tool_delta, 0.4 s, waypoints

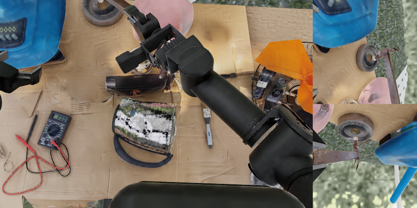R -73 750 453, -54 37 76, -23 -93 29, 26. L -375 774 320, 34 60 73, 90 0 -43, 107. Camera 971, 0 97 23, 100 0 0

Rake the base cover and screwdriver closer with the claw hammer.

R498488506500500500474
